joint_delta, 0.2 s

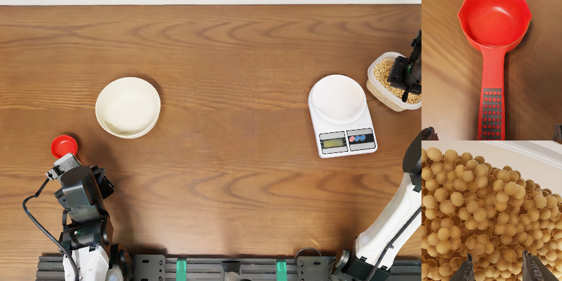R joints -23 128 101 -44 -1 0, 470 -443 68, 30 -12 -95, -37 -93 0, 23. L joints 14 40 9 -13 -17 -16, 206 356 75, 58 46 -67, 62 -79 0, 58. Camera 27 36 894, 32 1 -95, 1 -100 -1

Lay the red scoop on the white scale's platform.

R500455513441500500501 L500500500500500500499
